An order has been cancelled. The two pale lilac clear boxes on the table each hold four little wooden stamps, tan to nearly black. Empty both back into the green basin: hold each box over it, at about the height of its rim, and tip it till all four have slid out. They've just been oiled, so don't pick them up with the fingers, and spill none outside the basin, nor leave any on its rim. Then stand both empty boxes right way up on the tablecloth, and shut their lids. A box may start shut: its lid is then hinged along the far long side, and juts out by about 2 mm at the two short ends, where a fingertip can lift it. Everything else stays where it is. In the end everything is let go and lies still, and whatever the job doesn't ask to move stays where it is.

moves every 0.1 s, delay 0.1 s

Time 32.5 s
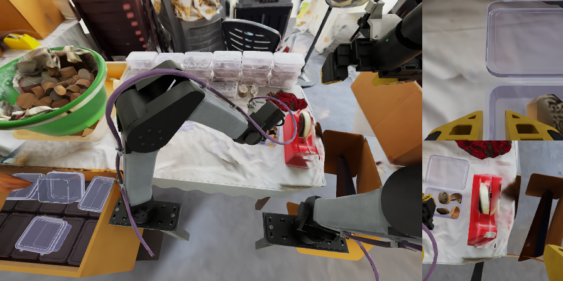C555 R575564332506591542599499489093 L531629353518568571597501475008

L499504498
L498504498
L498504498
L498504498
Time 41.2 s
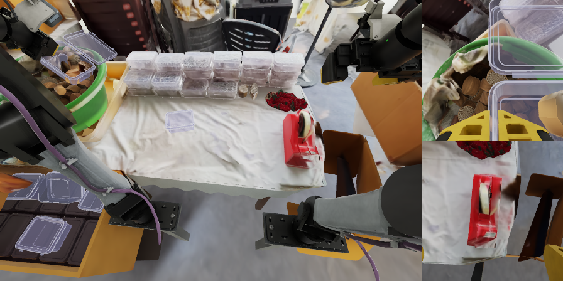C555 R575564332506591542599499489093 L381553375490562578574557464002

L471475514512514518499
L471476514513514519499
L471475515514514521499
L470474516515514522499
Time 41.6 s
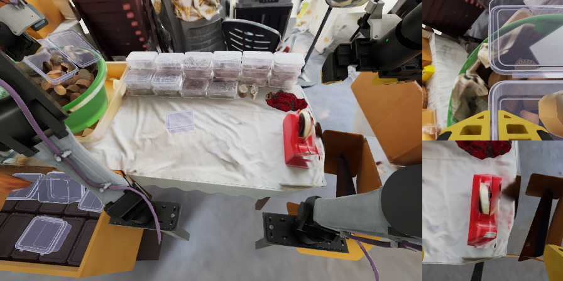C555 R575564332506591542599499489093 L367552378486556582562569463002

L471473516516515525499
L472472516517515527499
L476472515517515529499
L480475514517515529499
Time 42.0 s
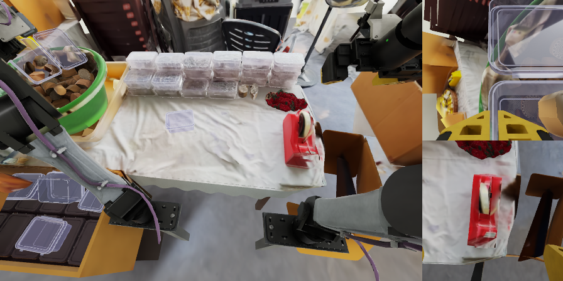C555 R575564332506591542599499489093 L354550380480544587544584467002

L485481513516514529499
L487484513515514528499
L492484511516513529499
L495482509516513530499
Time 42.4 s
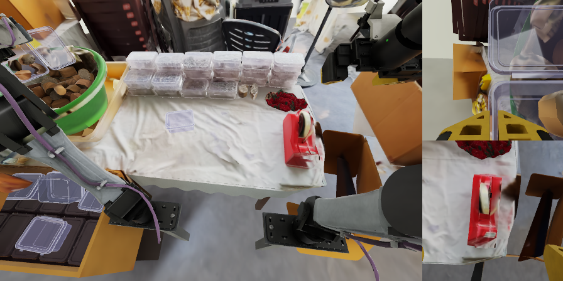C555 R575564332506591542599499489093 L345549383478529593520595475002

L501481506516513531499
L506477504517512532499
L512476502517512533499
L517476500517511533499
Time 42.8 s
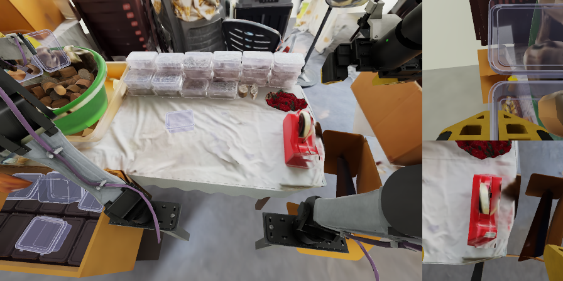C555 R575564332506591542599499489093 L342551384478513597497599486002

L524473497516511534499
L528469494517510535499
L534467491517510535499
L537464490516509534499
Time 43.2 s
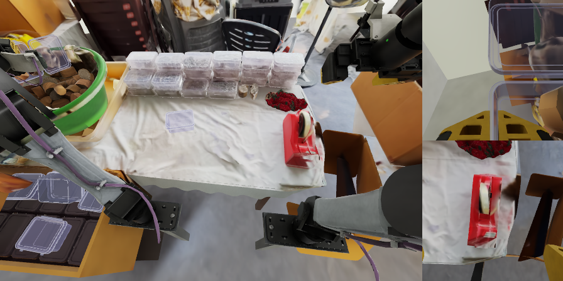C555 R575564332506591542599499489093 L344554384483498598474596497002

L536461490514508530499
L535459490513507527499
L533459490511506524499
L531463491510505521499
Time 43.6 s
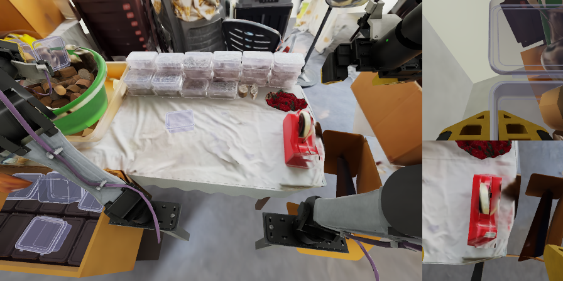C555 R575564332506591542599499489093 L348553382488486598456590507002

L529468492508505518499
L528472493507505517499
L525475494505505514499
L525477495505505513499
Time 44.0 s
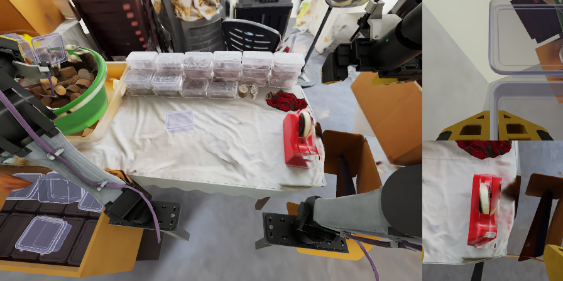C555 R575564332506591542599499489093 L352550380491479597446583512002

L526479495505505512499
L523482497503505510499
L521484498502505508499
L519483499502504507499
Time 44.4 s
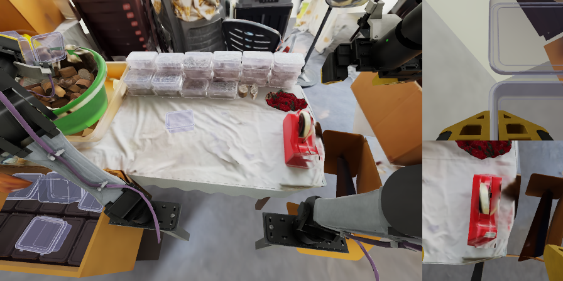C555 R575564332506591542599499489093 L354548379493476597441579515002

L518484499501504506499
L517485500501504506499
L517485500501504505499
L514488500501504504499
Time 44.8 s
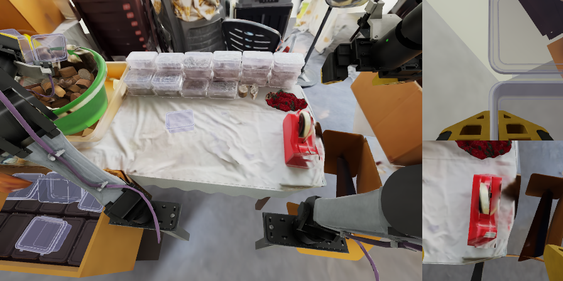C555 R575564332506591542599499489093 L356547379494475597439577517002

L509493500500503502499
L503499500
L499502501
L498502501
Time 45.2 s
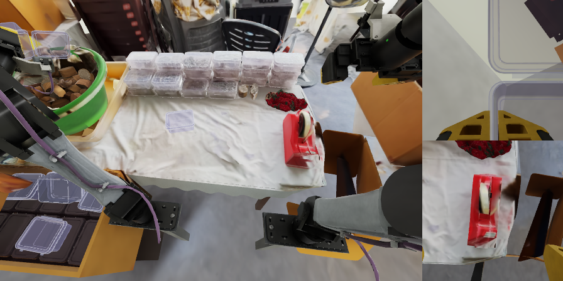C555 R575564332506591542599499489093 L359544379498474597437575519002

L498502501
L498502501
L498502501
L498502501
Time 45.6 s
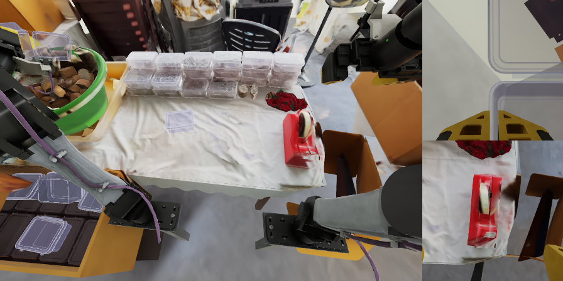C555 R575564332506591542599499489093 L359544379499474597437575519002

L498501500
hold
hold
hold
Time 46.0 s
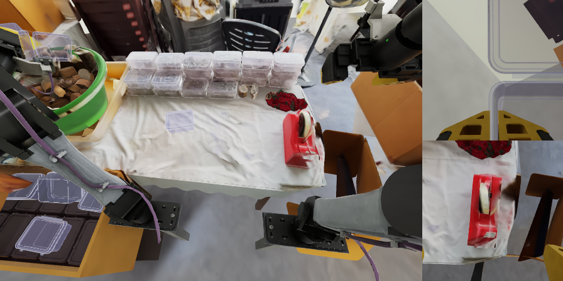C555 R575564332506591542599499489093 L359544379498475597437576519002

hold
L505493498503499499499
L512485495506499497499
L524472489513499494499
L536458484519499492499
L543447480525499491499
L545441477528498491499
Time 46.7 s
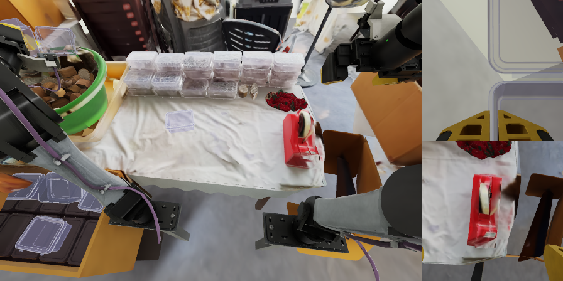C555 R575564332506591542599499489093 L366539378497467594443578525002

L542444475530498490499
L539449474530498489499
L535454474530497488499
L534458474529497487499
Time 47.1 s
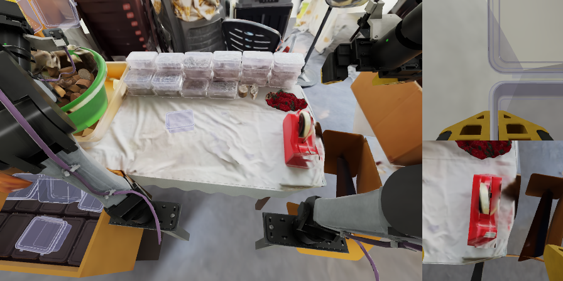C555 R575564332506591542599499489093 L382524374494445583449573545002

L532463474527496487499
L529468473525496487499
L528476474522495486499
L528483475520495485499
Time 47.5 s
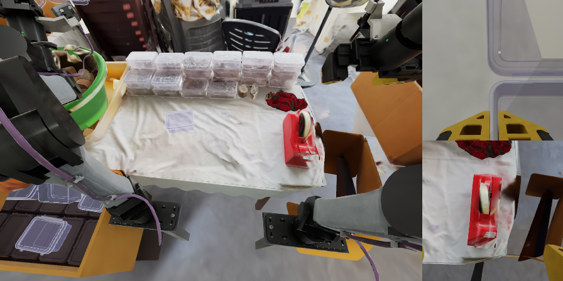C555 R575564332506591542599499489093 L396513369488428568456565562002

L530494478514496484499
L529502479510495485499
L526513481503496485499
L524520484499496485499
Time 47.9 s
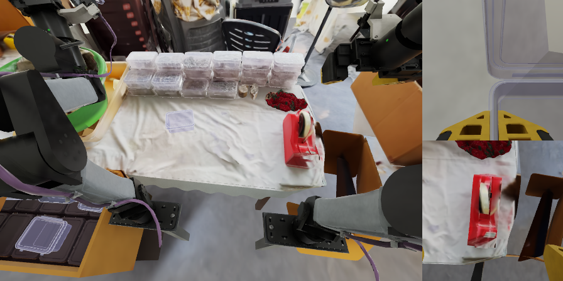C555 R575564332506591542599499489093 L409511365479422559466563570002

L521528489493497485499
L520534494489498486499
L518539498485499486499
L517543500482499486499
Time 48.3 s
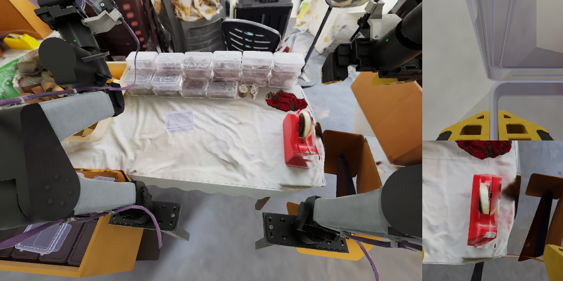C555 R575564332506591542599499489093 L420517361470428563476569568002

L517545502481500486499
L517546503480500486499
L517548504479500485499
L518550504478499485499
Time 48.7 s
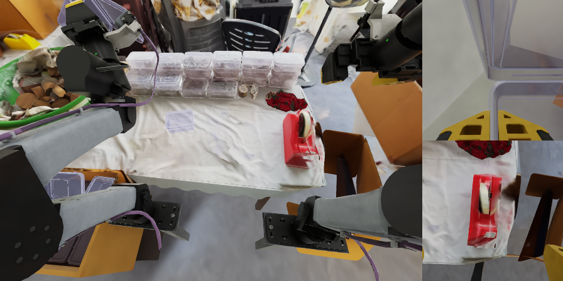C555 R575564332506591542599499489093 L429527359465443574489582557002

L518551503478499484499
L518552502478499483499
L517553501478499482499
L517553500479499482499
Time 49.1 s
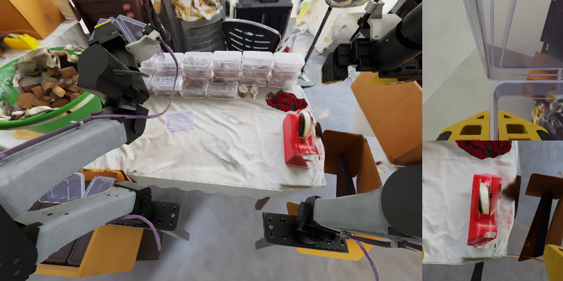C555 R575564332506591542599499489093 L437539359461465585503592539002

L517552500479498481499
L518549499480498480499
L519545498482497479499
L519540497485497478499
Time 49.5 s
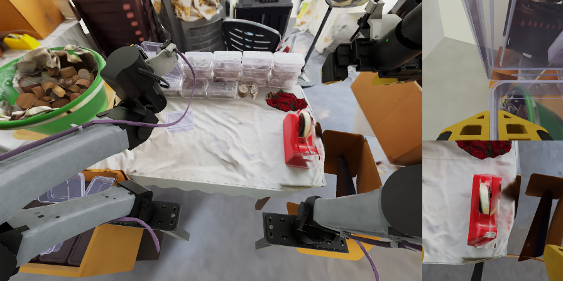C555 R575564332506591542599499489093 L446554359459491591519596518002

L520541497485496478499
L521544497485496478499
L521545496486496477499
L521545495487496477499
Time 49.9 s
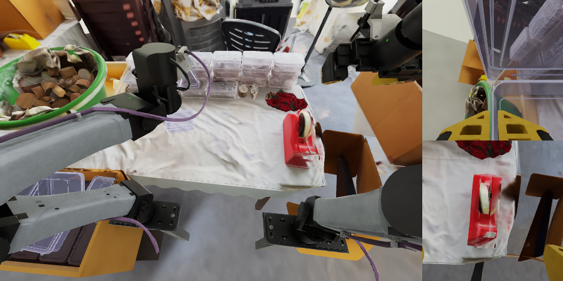C555 R575564332506591542599499489093 L454565359460514590538592503002

L521544494487496476499
L522543494488496476499
L524542495489496474499
L525542495490497474499
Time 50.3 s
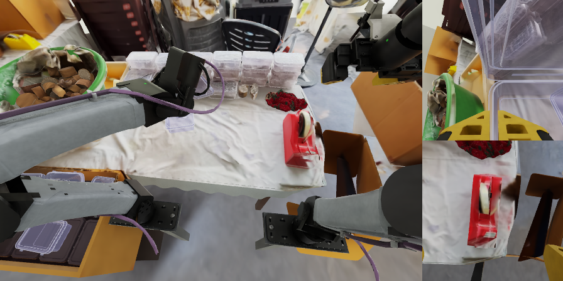C555 R575564332506591542599499489093 L462577357463534586556582492002

L526542496491497473499
L528541496492498473499
L530539497493498473499
L531539498494498473499
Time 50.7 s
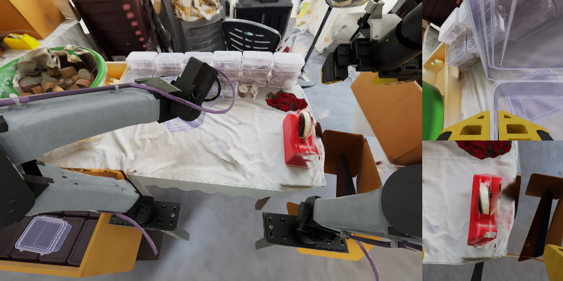C555 R575564332506591542599499489093 L469590356470550582573566486002

L531541498494499473499
L531543498494499473499
L532545498494499473499
L534544498495499472499
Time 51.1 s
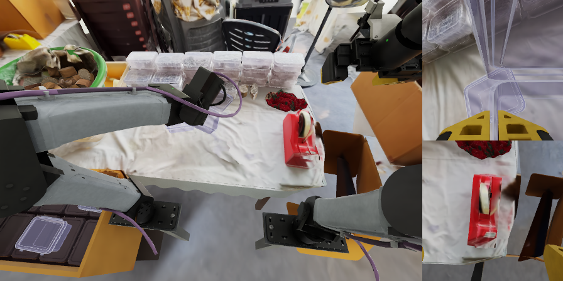C555 R575564332506591542599499489093 L477601355482561577587546483002

L535542499496499472499
L535541499496500472499
L534537500497500474499
L531532500498500476499
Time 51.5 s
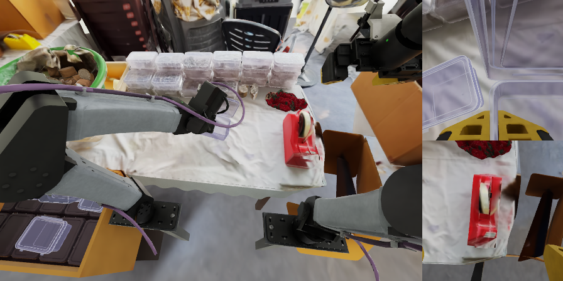C555 R575564332506591542599499489093 L485614354496568573595524482002

L527525500499500479499
L521521501500499484499
L516518502501500488499
L512517501501500492499
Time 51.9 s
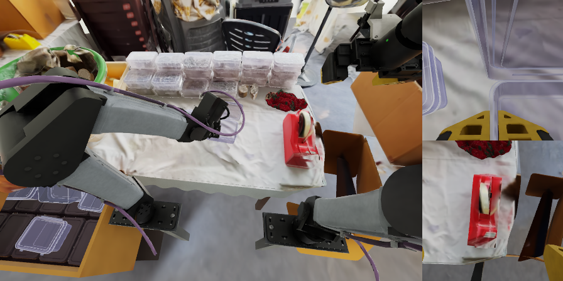C555 R575564332506591542599499489093 L491622353507569572598508482002

L508516500500500494499
L506512500500500495499
L505512500500500496499
L503513499
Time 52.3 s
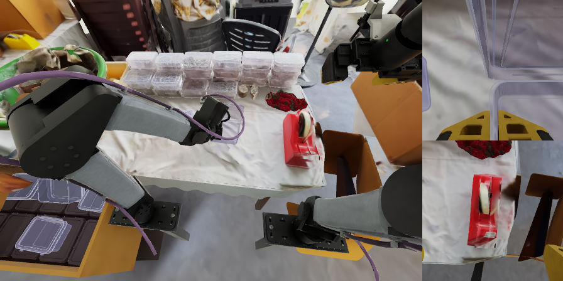C555 R575564332506591542599499489093 L493625354510569572598503483002

L502516498
L501516498
L501512498
L502509499
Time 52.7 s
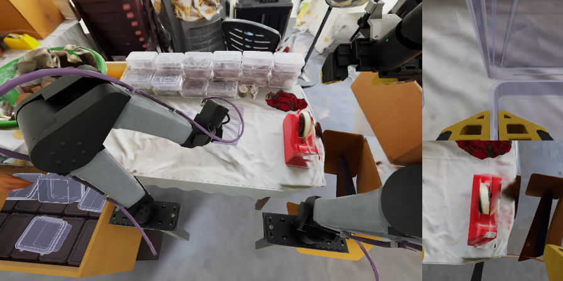C555 R575564332506591542599499489093 L493628354511569572598503483002

L501507499
L501507498
L500507498
L500508497
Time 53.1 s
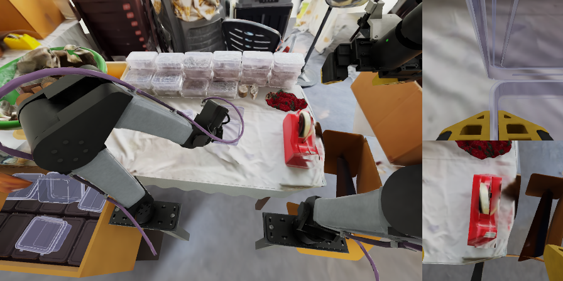C555 R575564332506591542599499489093 L493628354511568572598502483002

L500507497
L500504499
L500503499
L500503498
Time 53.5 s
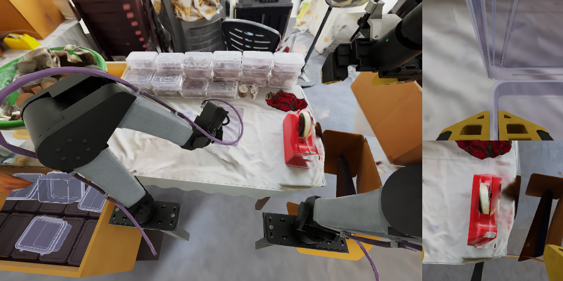C555 R575564332506591542599499489093 L493629354512568572599501483002

L499502498
L499502498
L499502499
L499502499
L499502499
L499502499
L499502499
L499502499
L499502499
L499501499
L499501499
L499501499
L499501499
L499501499
L499501499
L499499501
L499498503
L499497503
L499497503
L499497502500500501523
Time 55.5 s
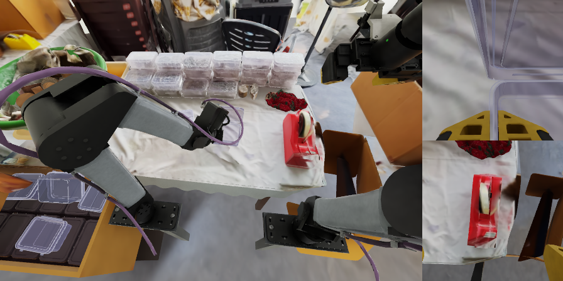C555 R575564332506591542599499489093 L494629354512568572599500483002

L499497502500500501523
L500497503500500500516
L500496503
L500497503
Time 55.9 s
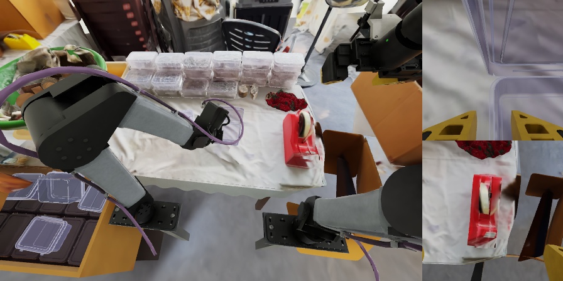C555 R575564332506591542599499489093 L493629354512569572598501483023

L501497502
L501488499500500499500
L501479496499500500500
L503461492495500500500
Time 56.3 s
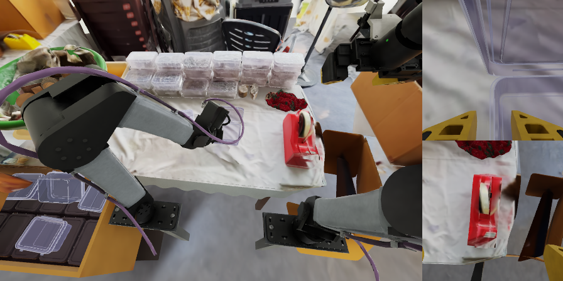C555 R575564332506591542599499489093 L493629353510571570598503482023

L507445492493500499500
L513433493490499499500
L515434491485499500500
L513446493482499503500
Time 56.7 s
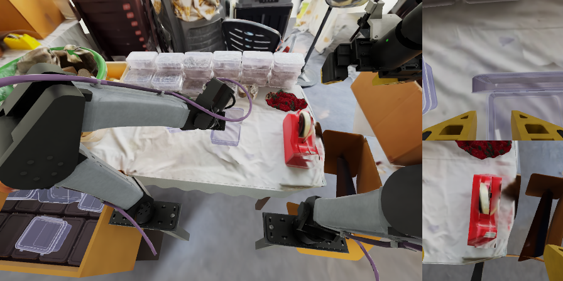C555 R575564332506591542599499489093 L497611354511574566598502481023

L509457496480498504500
L507482507482498505500
L505499517486498505500
L502509526491497503500
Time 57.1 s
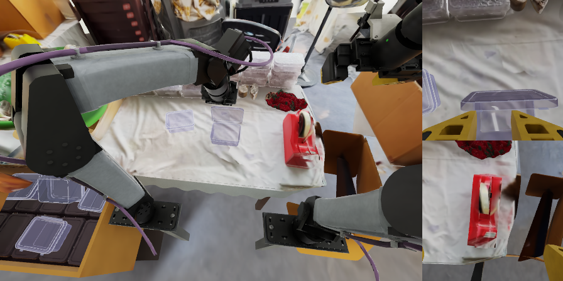C555 R575564332506591542599499489093 L504594357511582556598501480023

L505507533495498501500
L509509533
L511513532
L509523517502500497500
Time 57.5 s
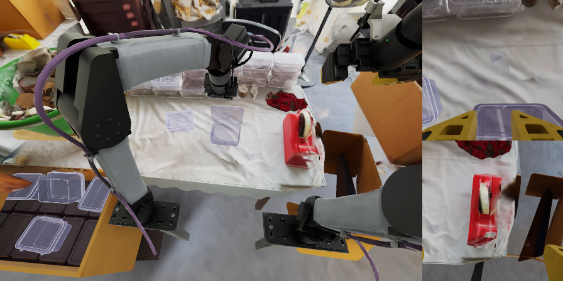C555 R575564332506591542599499489093 L504599365505587548598504482023

L507528507503500496500
L504520489504500496500
L501511476504499496500
L501497470506499494500
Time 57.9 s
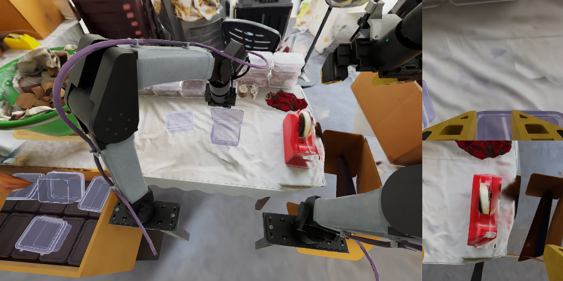C555 R575564332506591542599499489093 L502611364503590544598506481023

L502487468509498492500
L500490470509496492500
L498498471508495494500
L496496472507495495516
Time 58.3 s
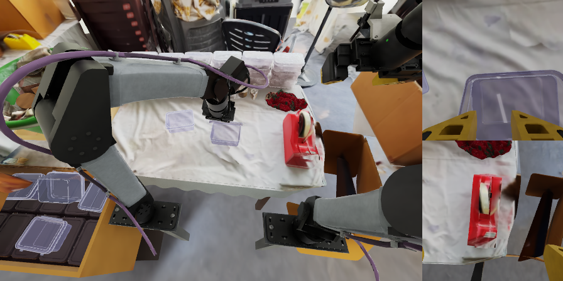C555 R575564332506591542599499489093 L501612350506589545597505478023

L495489473507495495516
L494475480507495495530
L493467484506494495522
L490466486505494497533
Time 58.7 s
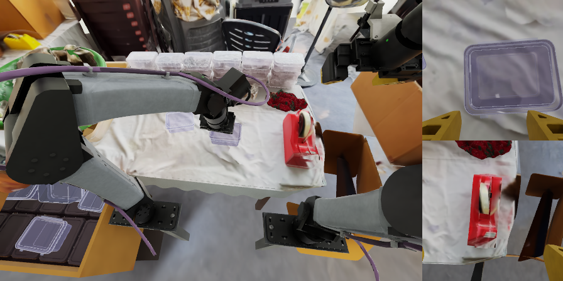C555 R575564332506591542599499489093 L500610341508588547597503477054

L490465486504495498522
L493466489504496498523
L494469492505496497512
L495478497505496497507
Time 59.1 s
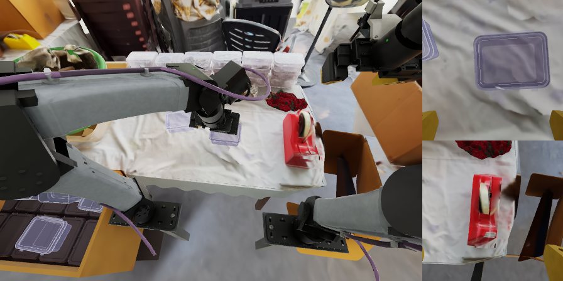C555 R575564332506591542599499489093 L498602335507588547598503478089

L497486500504496498500
L500488503504496497500
L502488504505496497500
L503488505505496496500
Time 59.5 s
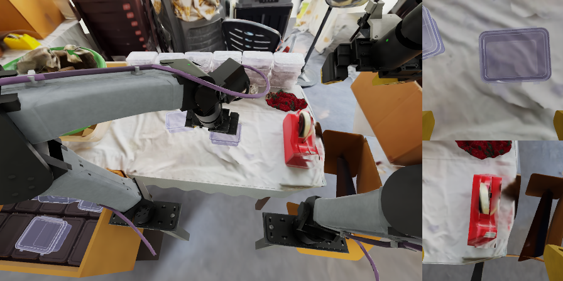C555 R575564332506591542599499489093 L496600334506588546598505479092

L503489506505496496500
L503490506505497496500
L502492504504498497500
L503494503503499497500
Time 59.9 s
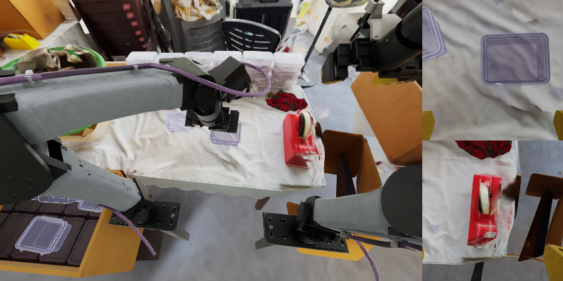C555 R575564332506591542599499489093 L496599334506587549598504482092

L503496502
L502498502
hold
hold
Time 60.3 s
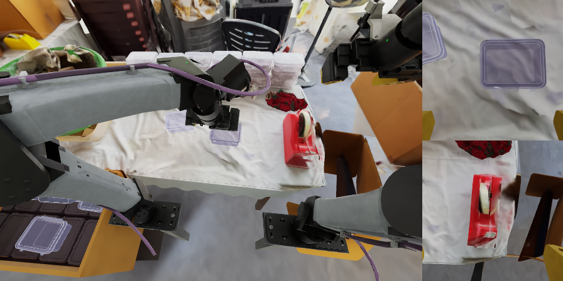C555 R575564332506591542599499489093 L496597335507586551598502483092

hold
hold
hold
hold
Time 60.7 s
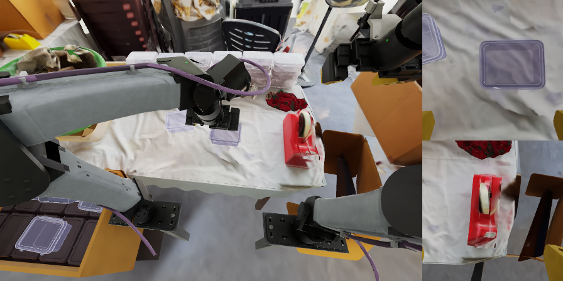C555 R575564332506591542599499489093 L497597335507586551598502483092

hold
hold
hold
hold
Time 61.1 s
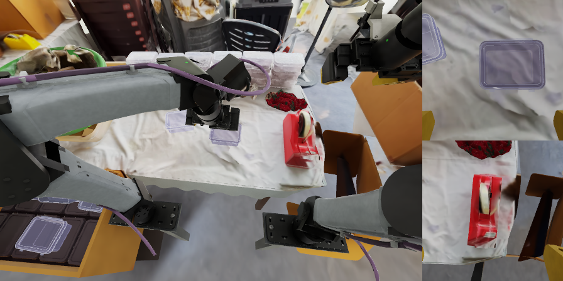C555 R575564332506591542599499489093 L497597335507586551598502483092

hold
hold
hold
hold
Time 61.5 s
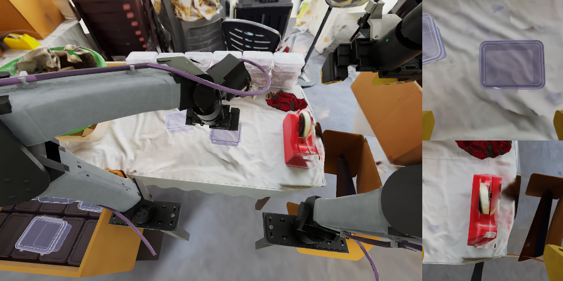C555 R575564332506591542599499489093 L497597335507586551598502483092

done
